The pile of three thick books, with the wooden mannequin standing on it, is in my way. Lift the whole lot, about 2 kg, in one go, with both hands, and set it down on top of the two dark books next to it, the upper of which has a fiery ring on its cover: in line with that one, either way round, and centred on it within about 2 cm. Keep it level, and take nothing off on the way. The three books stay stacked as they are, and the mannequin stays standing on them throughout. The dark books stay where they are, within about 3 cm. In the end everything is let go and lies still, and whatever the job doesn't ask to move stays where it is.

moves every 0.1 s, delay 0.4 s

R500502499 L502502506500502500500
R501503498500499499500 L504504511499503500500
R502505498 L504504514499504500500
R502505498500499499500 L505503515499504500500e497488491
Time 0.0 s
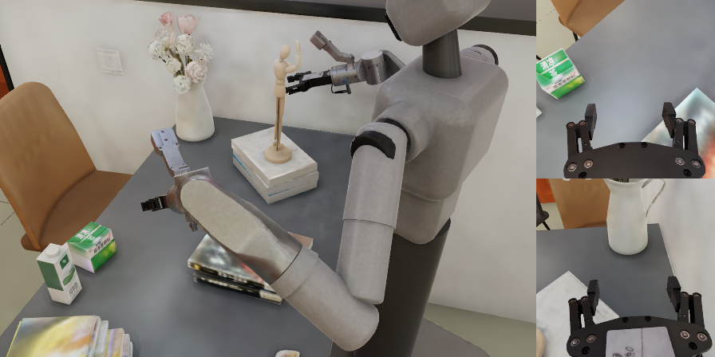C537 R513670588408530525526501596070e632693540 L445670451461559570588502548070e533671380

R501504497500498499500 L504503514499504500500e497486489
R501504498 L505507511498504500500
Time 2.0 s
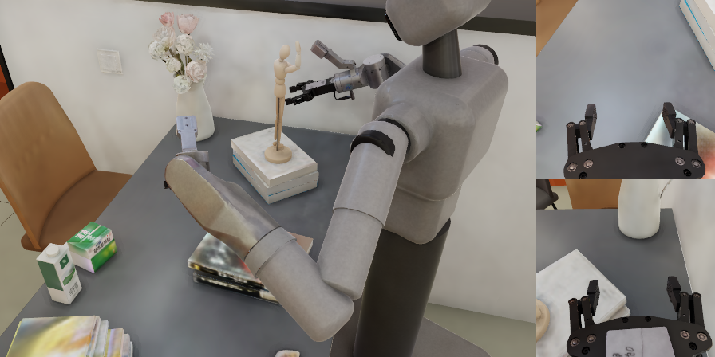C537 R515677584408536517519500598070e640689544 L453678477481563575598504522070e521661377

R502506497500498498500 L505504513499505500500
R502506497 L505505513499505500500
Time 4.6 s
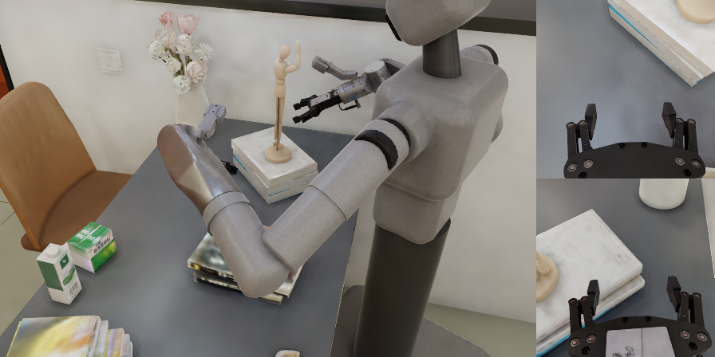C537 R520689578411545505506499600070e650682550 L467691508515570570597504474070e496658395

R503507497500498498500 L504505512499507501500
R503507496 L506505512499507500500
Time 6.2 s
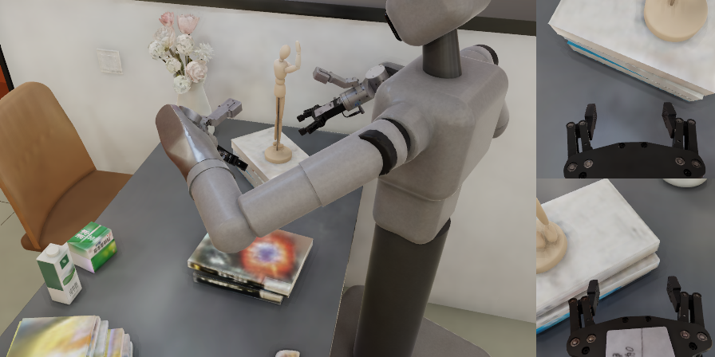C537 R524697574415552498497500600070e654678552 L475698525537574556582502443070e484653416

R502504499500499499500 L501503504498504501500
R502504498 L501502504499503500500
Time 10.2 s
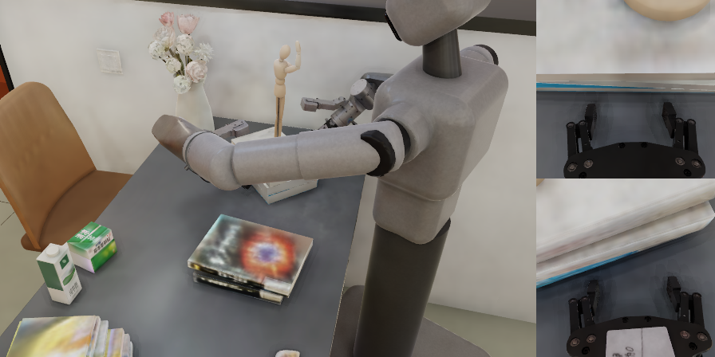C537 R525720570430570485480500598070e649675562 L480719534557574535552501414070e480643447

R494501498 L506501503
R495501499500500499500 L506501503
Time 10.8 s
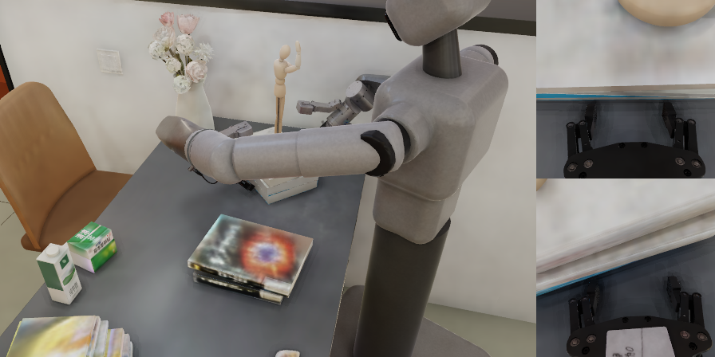C537 R522722568431570485479500598070e646677562 L482721536558574534551500414070e480642449

R497497498 L504500502
R498498498499500501500 L506499503501502499500
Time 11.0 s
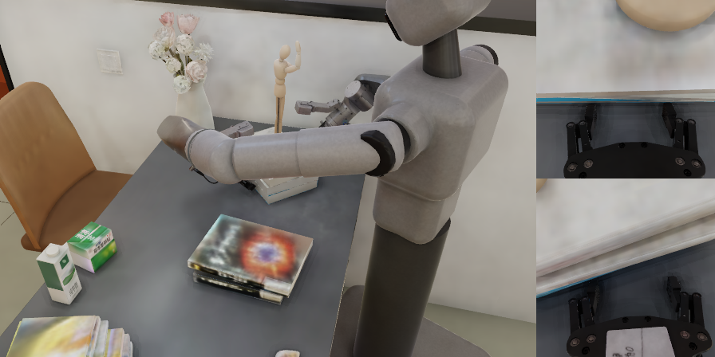C537 R522722568431571485479500598070e645677562 L483721536558574534550500414070e480642449

R498498499 L506499502
R498498498 L507499503
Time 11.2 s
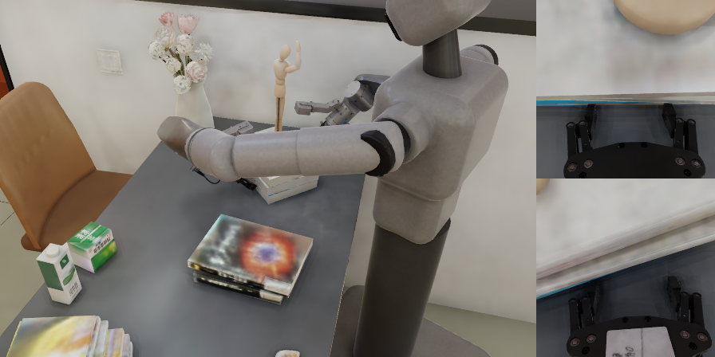C537 R522722568431571484478500598070e645677562 L484721536558574534550500414070e480641450

R497497497499499501500 L508498504e500495505
R496497496 L509498504e500494506
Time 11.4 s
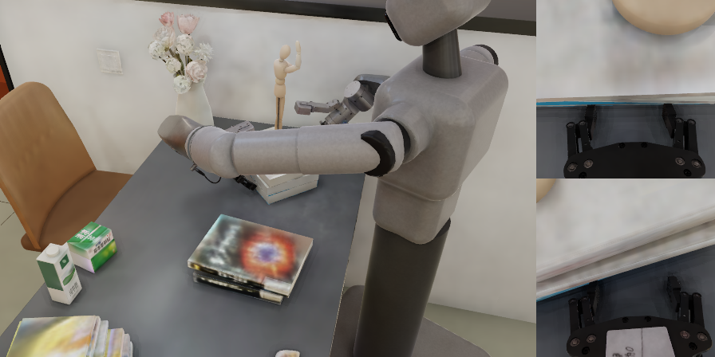C537 R521721567431570484478500598070e645677562 L484721536558574533550500413070e480640450

R496496496 L511498505501502498500
R496495495499499502500 L512497505501502497500
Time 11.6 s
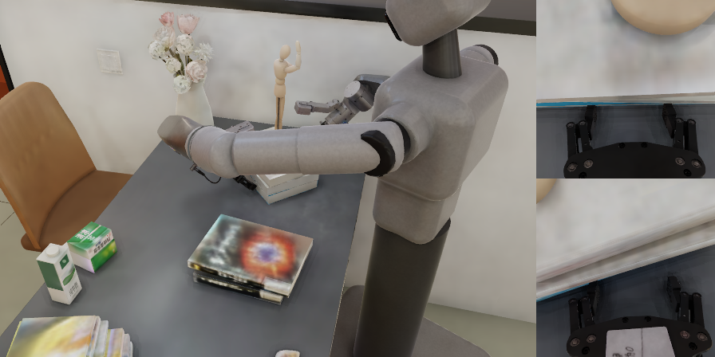C537 R521721567431570484478500598070e645677562 L484721536559574533549500413070e480640451

R496495495 L512497505501502498500
R496495495 L512497505501502498500
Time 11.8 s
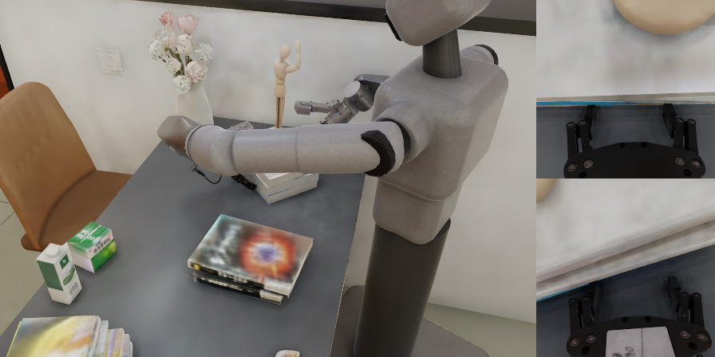C537 R521721567431570484478501598070e645677562 L484721536558574534550500413070e480639451

R496495495 L512497505501502498500
R496495495 L512497505501502498500
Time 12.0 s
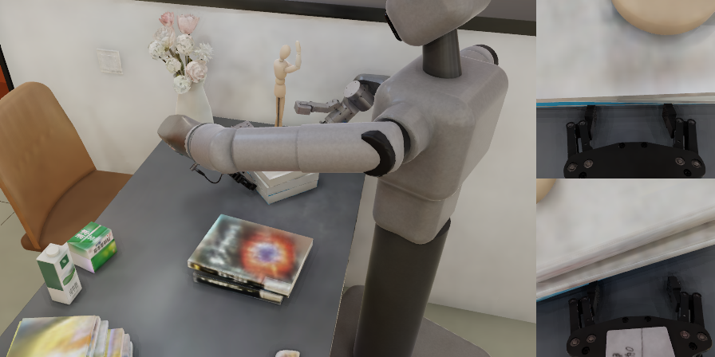C537 R521721567431570484478501597070e645677562 L484721536559574533549500413070e480638451

R496495495 L512497505501502498500
R496495495 L512497505501502498500
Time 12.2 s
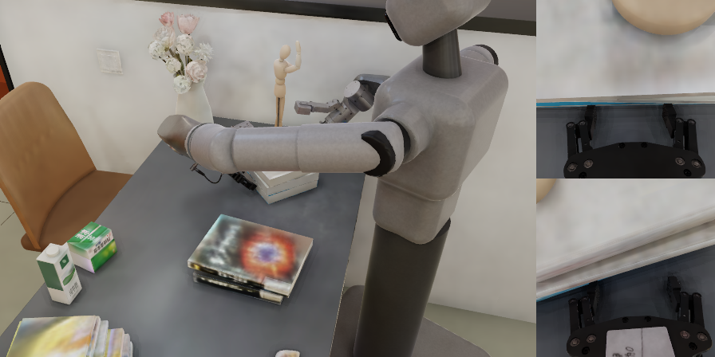C537 R521721567431570484478501597070e645677562 L484721536559574533549500413070e480638452

R496495495 L512497505501502498500
R496495495 L512497505501502498500
R496495495 L512497505501502498500
R493491491499498503500 L516495508502502497500
R491487488498497505500 L521493510503503496500
R489484485498497505500 L523491511503504495500
R487480485498497506500 L525488513504504495500
R485475484498496508500 L528486515505505494500
R485471484497496509500 L528481515505505494500
R485467483497496510500 L528477515505505494500e500489505
R485461483497496512500 L528470514504504495500e498484503
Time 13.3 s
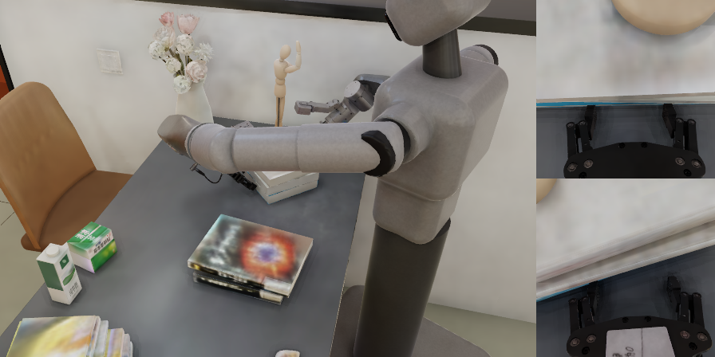C537 R521721567431570484478500597070e645677562 L484721536559574533549500413070e480638452

R486457482497496512500 L528467513504505496500
R486454482497496513500 L528464513505505495500
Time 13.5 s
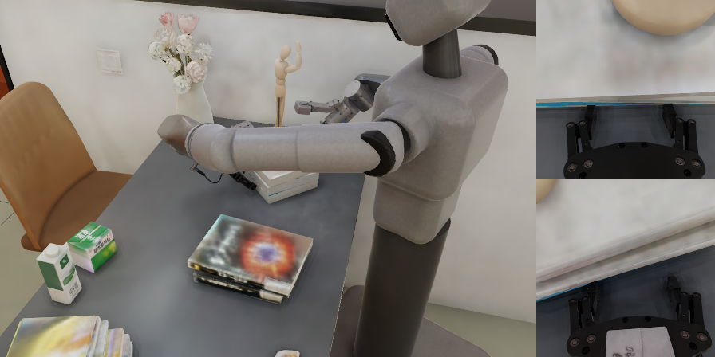C537 R522721567431570484478501597070e645677562 L484721536559574533549500413070e480638452

R487453482496496513500 L528463512504505494500
R487457479497494512500 L528463507504504494500
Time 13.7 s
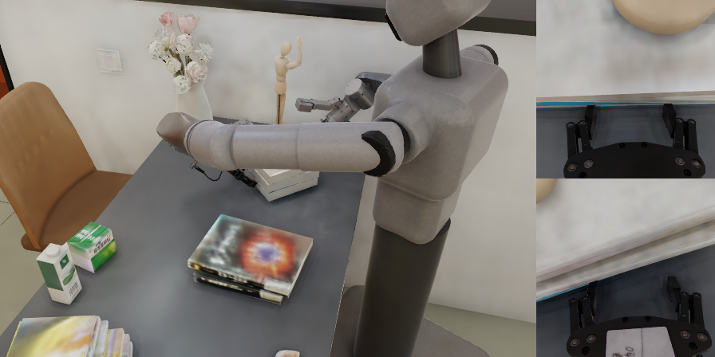C537 R522719568429569484478500598070e646677562 L484718537559573533549500413070e479636451

R486460476497493511500 L527464503505502494500
R485467473497492510500 L527472499505502494500
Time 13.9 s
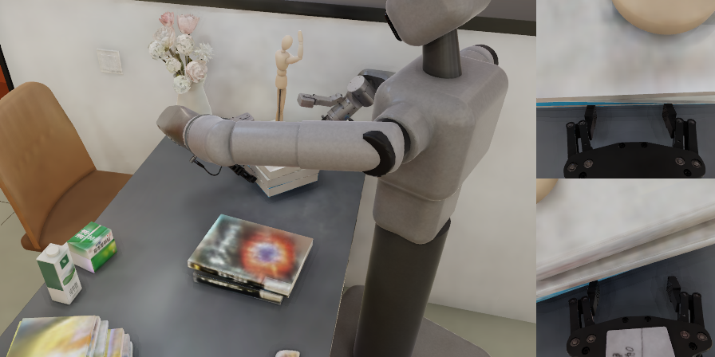C537 R521714568427566484478500598070e647676562 L484714536559574533549500413070e479633450

R485471473498492509500 L526478499505502495500
R485474472498492508500 L525481498505501495500e498487487
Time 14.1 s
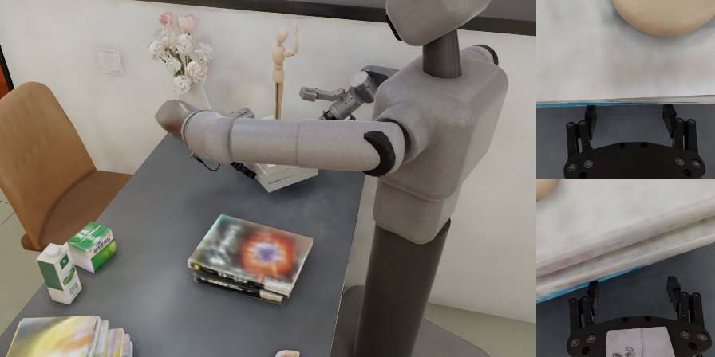C537 R521709567425563483478501598070e648676561 L484710536559574533550499413070e478630448

R485475470498492508500 L525483497504502496500e499487488
R486475472497493508500 L524484500504503496500
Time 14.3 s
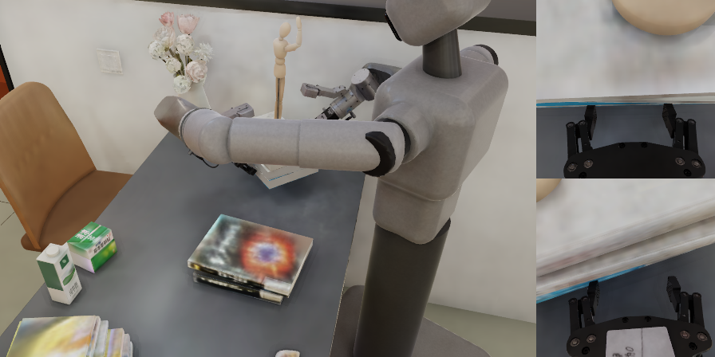C537 R521706566424562481476501597070e648676562 L484706533558574534551499414070e477628444

R486476472497492508500 L524486500504502495500
R485477469497492507500 L523488497504501496500
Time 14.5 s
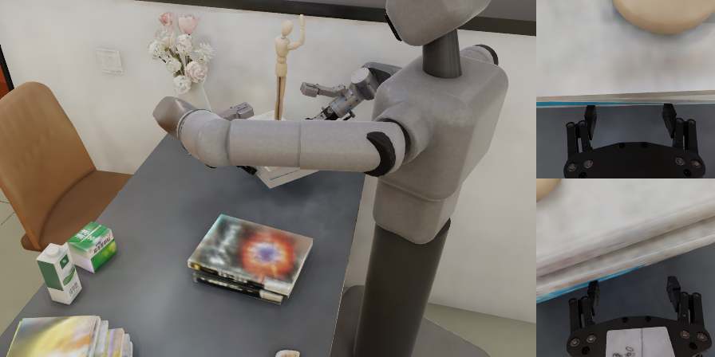C537 R520705564423561479474500597070e648676562 L484704531558573536554500416070e476626440

R484478468497492507500 L523488495504501496500
R485478468497492507500 L523487496504502496500
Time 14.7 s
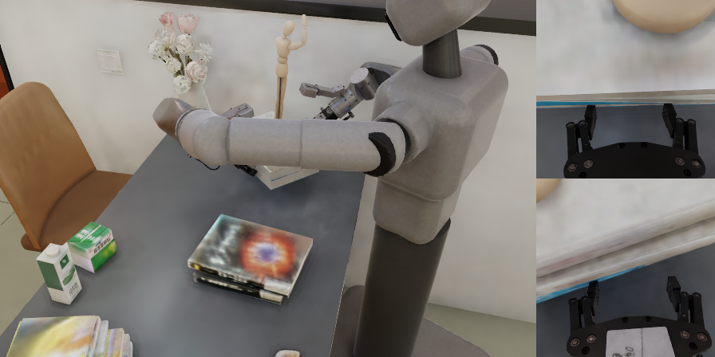C537 R519705562424561478472500596070e647676562 L484703529557573538555500416070e476624437

R485478468497491507500 L523487497504502496500
R485478467497491507500 L522487496504501496500
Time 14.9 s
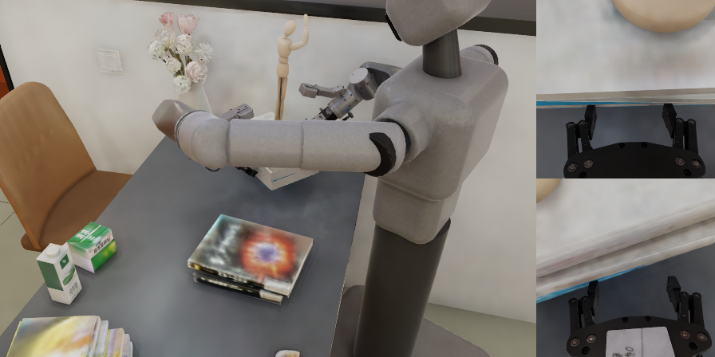C537 R519704561424560476470500595070e646676563 L484703526556573539557500418070e476623434

R486479469496492507500 L522487498504502496500
R487480468496492507500 L522486499504502496500
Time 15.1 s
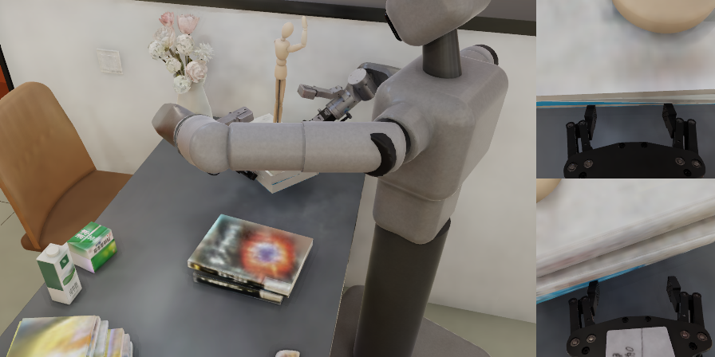C537 R518704558424560474468500595070e645676563 L484703523555573540559500419070e476623430

R487480468497492506500 L522486498504501496500
R486479467497492506500 L521486497504501497500
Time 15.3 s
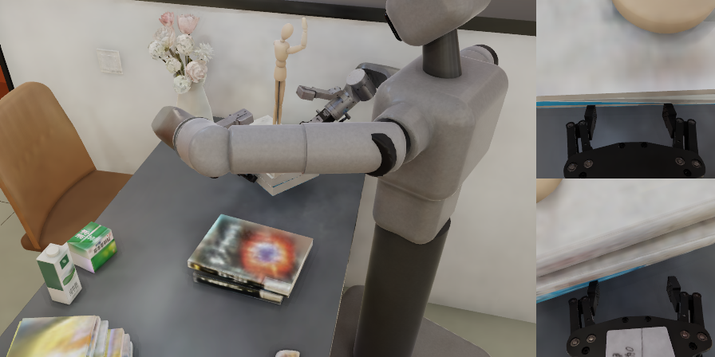C537 R517704556425560472465500594070e644676563 L484703520554573541561500420070e476622426

R486479466496492507500 L521487497504502497500
R487480466496491507500 L521487497505502496500
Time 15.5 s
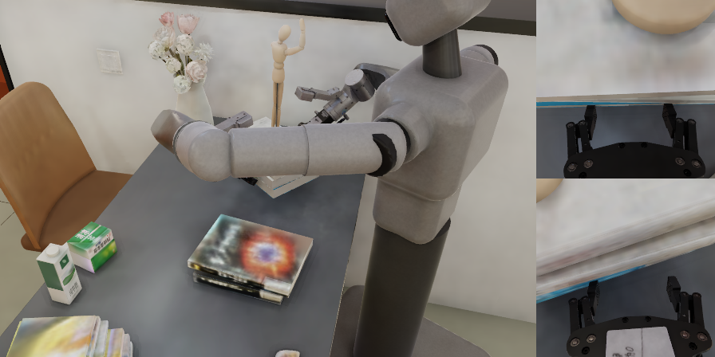C537 R516704554426560471463500593070e643677564 L484703517554573542562500422070e477622423

R487480466496491506500 L521487497505501496500
R487479466496492506500 L520486497504501497500
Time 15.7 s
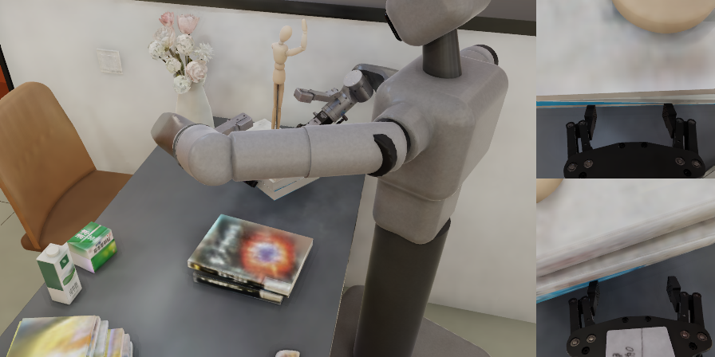C537 R515704552426560469461500592070e642677564 L484703515552573544564500423070e477621420

R488479467496492506500 L520486498504502497500
R488480467496492506500 L520486499505502497500
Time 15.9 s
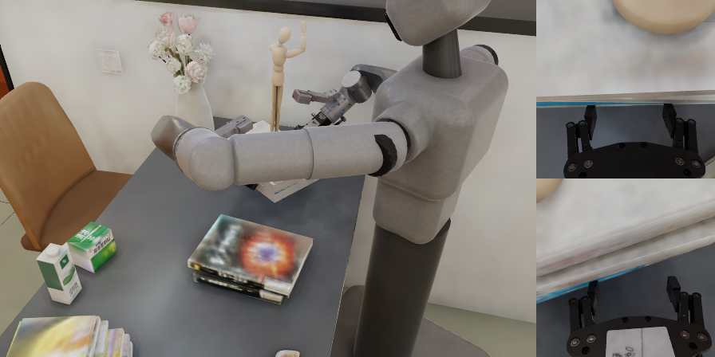C537 R514704549427560468459500591070e641677564 L484703512552573545566500425070e478621416

R488480466496492506500 L519487498505501497500
R489481465496492506500 L520487497504501497500
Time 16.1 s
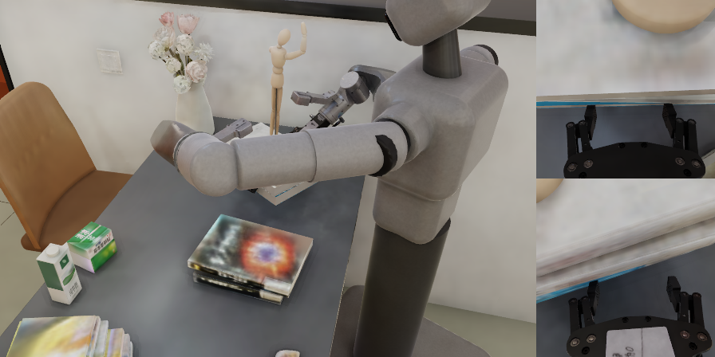C537 R513704547428560466457500590070e639678564 L484703509551573546568500426070e479621412

R489481465495491505500 L520487497504502497500
R489481465495491505500 L519486497505502497500
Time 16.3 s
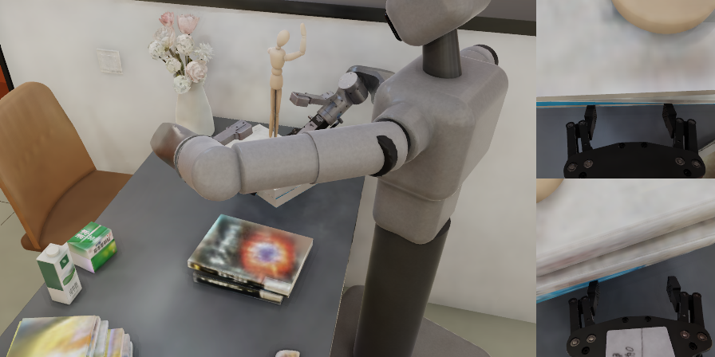C537 R513704545428560464455500589070e638678565 L484703506549573547569500428070e480621409

R489481465496492506500 L518486497505501497500
R489481465496492506500 L519486497505501497500
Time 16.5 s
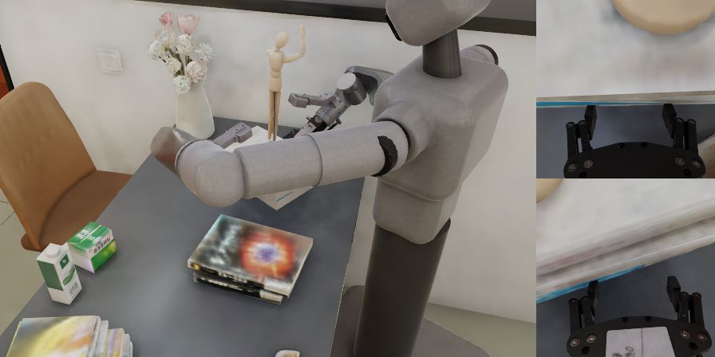C537 R512704543429560463453499588070e637678565 L483703503548573548571500429070e481621406

R490481467496492505500 L518487500505502497500
R490480467496492505500 L518487500504502498500
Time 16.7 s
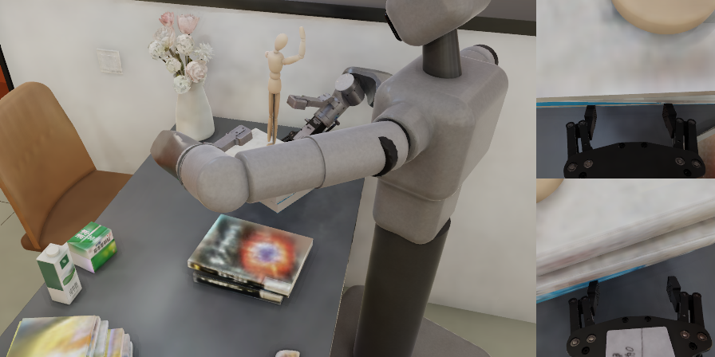C537 R511704540430560461451500587070e635679565 L484703500547573549572500431070e483621403

R490481465496492505500 L518487498504502498500
R490481464495492505500 L518487497505501497500
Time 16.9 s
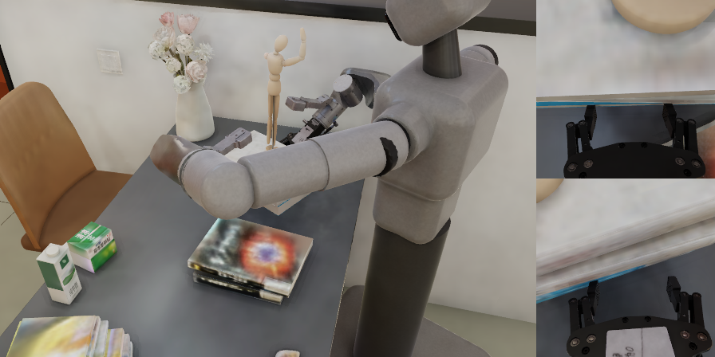C537 R510704538431560459449500586070e634679565 L484703497546573550574500433070e485621399

R491481464495491505500 L518487497505501497500
R491481464495491505500 L518487497504502498500
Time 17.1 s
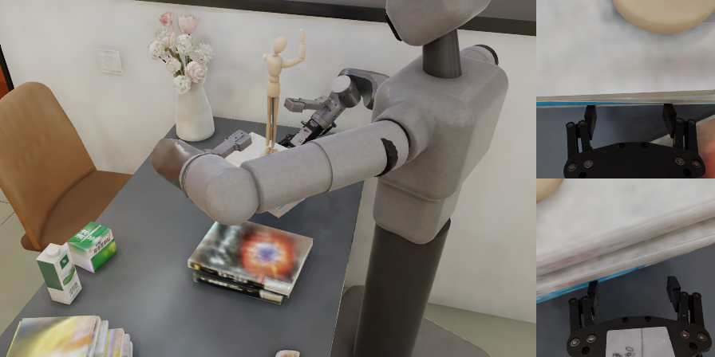C537 R509703536432560458447500585070e632679565 L483703495545573551575500434070e486622396

R491481464496492505500 L517487498504502498500
R491481464496492505500 L517487497505501498500
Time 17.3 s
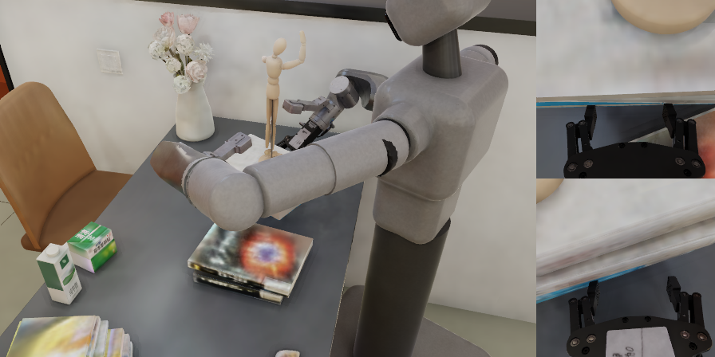C537 R508703534433560457446500584070e630680565 L483703492544573552577500436070e488622393

R492481466495492505500 L517487500505502497500
R493481466495492505500 L517487500504502497500
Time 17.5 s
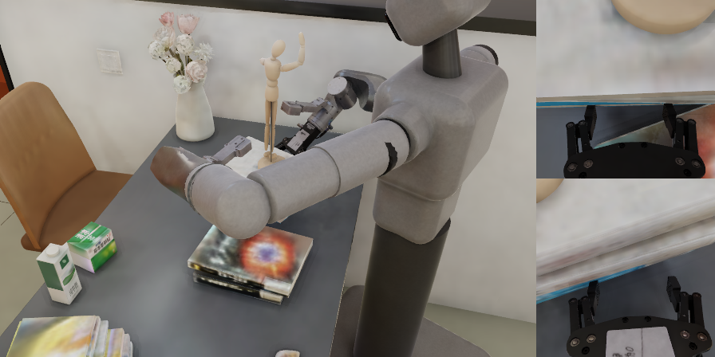C537 R507703531434560455444500583070e629680565 L484703489543573553578500437070e490622390

R492481465496492505500 L516487499504502498500
R492481463496492505500 L516488497504502498500
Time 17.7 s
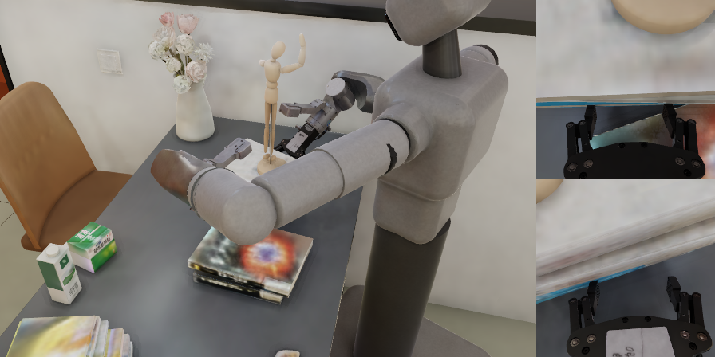C537 R506703528435560454442500582070e627680565 L483703486542573554579500439070e492623387

R492481463496492505500 L516488497505502498500
R493481463496491504500 L516489497505501498500
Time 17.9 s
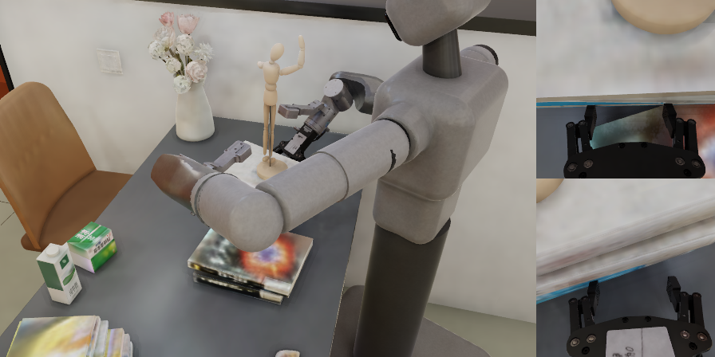C537 R506703526436560452441500580070e625681565 L484703483541573555580499441070e495623385

R493481463495491504500 L516488498505501498500
R493481464495492504500 L515488498504502498500
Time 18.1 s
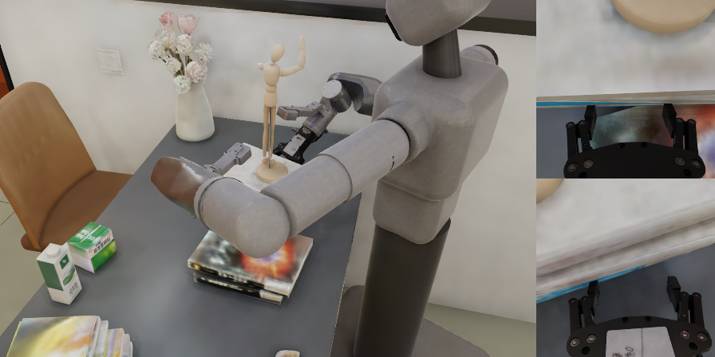C537 R505703524436560451439500579070e624681565 L483703481540573555581500442070e497624382

R495482467496493504500 L515488502504503498500
R494481467496493504500 L515487502505502499500
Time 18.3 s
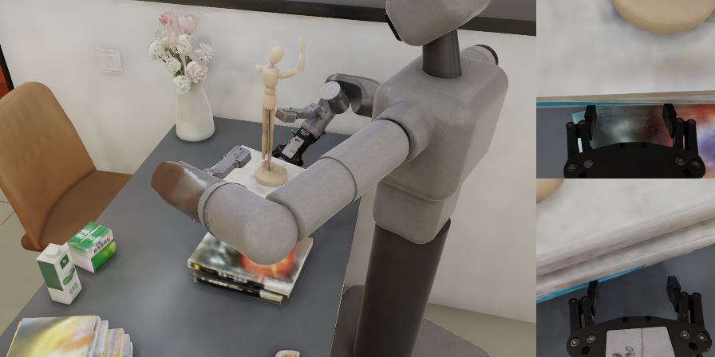C537 R504703521437560450437500578070e622681564 L484703478539573556583499444070e499625380

R494482465496492504500 L515487500505502499500
R494482463496492504500 L515488498504502498500
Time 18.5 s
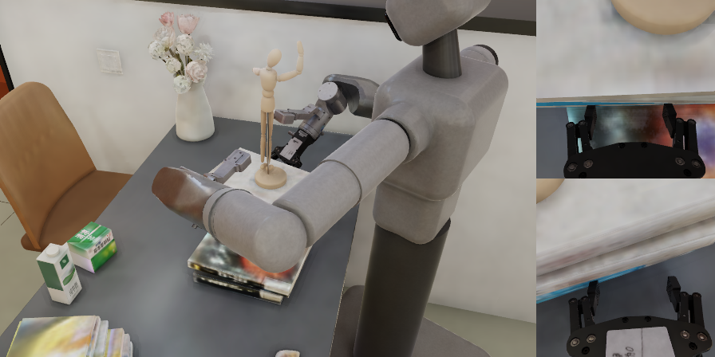C537 R503703519439560448436500576070e620681564 L484703475538573557584499446070e502625377

R494482463496492504500 L514488498504502498500
R494481463496492504500 L514487499505502499500
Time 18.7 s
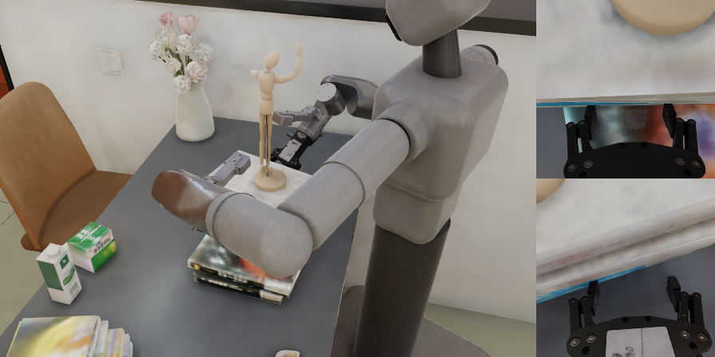C537 R502703517440560448435500576070e618682564 L484704472537573557585499447070e504626376

R494481463496492504500 L514488499505502499500
R495481463496492503500 L514488499505502499500e511496493
